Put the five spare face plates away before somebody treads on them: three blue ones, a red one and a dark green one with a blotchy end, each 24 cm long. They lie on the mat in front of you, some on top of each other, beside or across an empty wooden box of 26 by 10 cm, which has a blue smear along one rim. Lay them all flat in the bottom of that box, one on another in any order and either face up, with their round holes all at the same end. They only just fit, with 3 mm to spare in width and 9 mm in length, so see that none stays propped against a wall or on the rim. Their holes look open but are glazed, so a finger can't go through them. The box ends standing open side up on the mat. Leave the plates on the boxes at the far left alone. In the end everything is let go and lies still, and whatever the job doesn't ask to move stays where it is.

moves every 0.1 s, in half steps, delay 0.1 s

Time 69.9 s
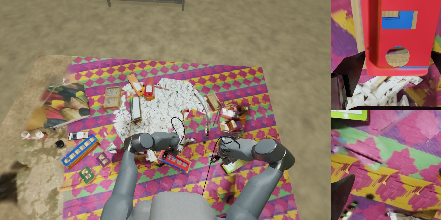C562 R606839325500600497420498439101e616682293 L504861342486598489457484411079e466718316

L506522499
L506518503
L505510505
L502510502e491524492
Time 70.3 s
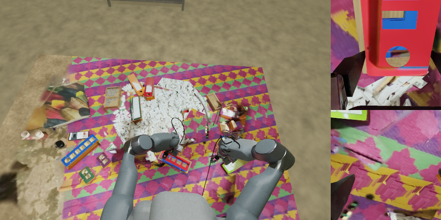C562 R606839325500600497420498439101e616682293 L505864343486598489457484411079e465723314

L500514500e490530490
L501518494
L503514496
L502506498
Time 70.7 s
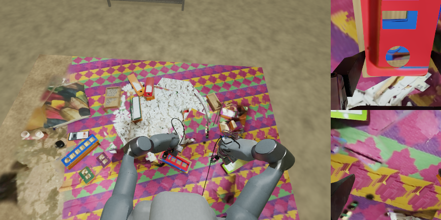C562 R606839325500600497420498439101e616682293 L505867343486598489457484411079e464727313

L502502498
Le496508497
hold
hold
